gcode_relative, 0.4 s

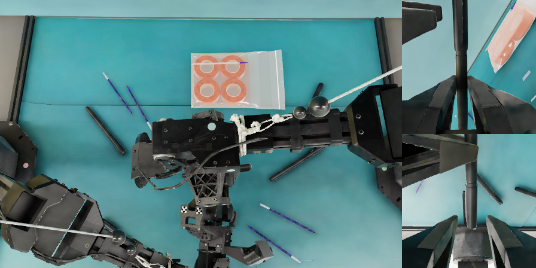R -21 -48 149, 4 -50 -87, 100 6 1, 26. L -31 -15 98, 99 -9 8, 3 -46 -88, 9. Camera -167 7 801, 30 0 -95, 1 -100 0

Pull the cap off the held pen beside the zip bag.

T1 G91 G1 X-0.3 Y0.1 Z-0.3 A0.0 B0.0 C0.0 S25.9
T2 G91 G1 X-0.9 Y0.3 Z0.9 A0.0 B0.0 C0.0 S0.0
